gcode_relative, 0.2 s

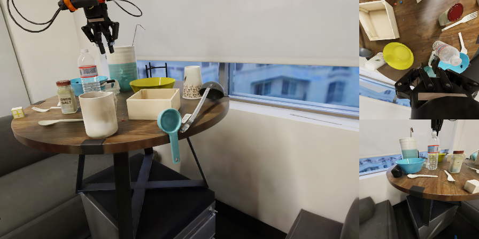R 597 87 189, 17 2 -99, -35 93 -4, 34. Camera 62 -610 226, 76 55 -36, 57 -82 -5

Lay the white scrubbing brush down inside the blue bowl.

G91 G1 X3.1 Y17.9 Z-15.1 A-1.2 B3.5 C-2.1 S34.2
